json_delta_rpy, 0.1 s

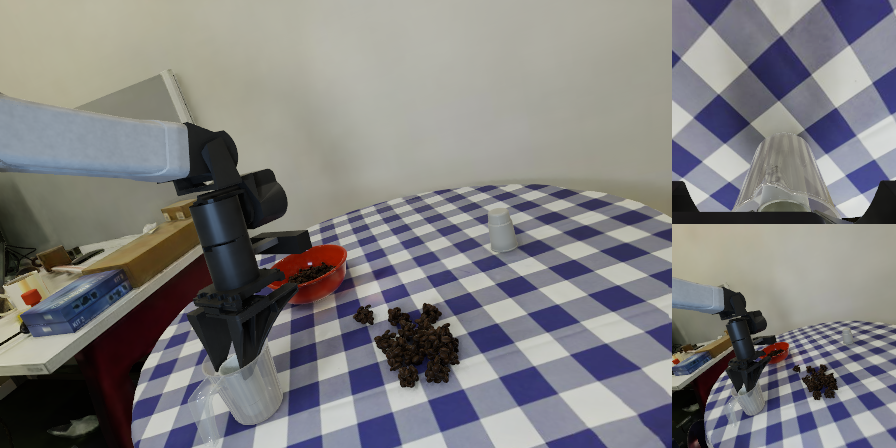R 370 -16 76, -13 0 -99, -5 -100 0, 50. Camera 140 -404 339, 76 57 -31, 49 -82 -30

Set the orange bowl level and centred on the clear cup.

{"arm": {"position": {"x": 2.8, "y": 0.0, "z": 10.9}, "rotation": {"roll": -0.1, "pitch": -0.9, "yaw": 0.5}}}
